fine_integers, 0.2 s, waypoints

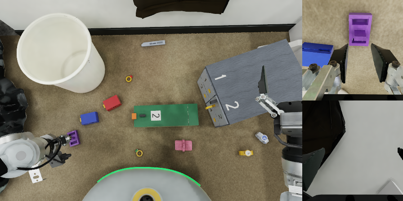R 464 -243 474, 98 13 18, -1 -80 61, 100. L 293 399 79, 17 5 -98, -34 94 -1, 35. Camera 306 1 860, 19 8 -98, 3 -100 -7
46387,-24342,47389,16506,6907,20666,9960,29281,39891,7885,-5064,29241,270,3517

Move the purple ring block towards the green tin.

46387,-24342,47389,16506,6907,20666,9960,29332,40151,5092,-5009,29266,364,3604
